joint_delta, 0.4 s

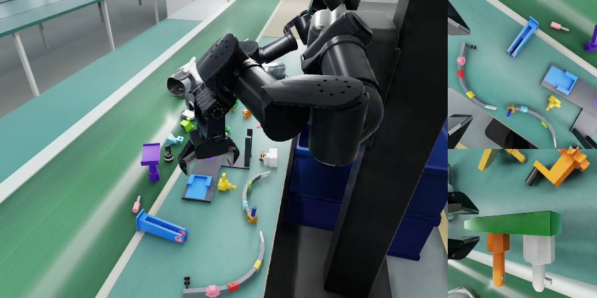R joints -19 -59 47 -91 54 31 80, 389 -508 85, 1 -49 -87, 100 2 0, 35. L joints 51 80 47 -149 35 86 -48, 259 370 263, 6 -9 -99, -82 -58 0, 107. Camera 52 989 788, 21 -79 -57, -97 -26 0

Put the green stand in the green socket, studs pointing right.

R500502502500502501500465
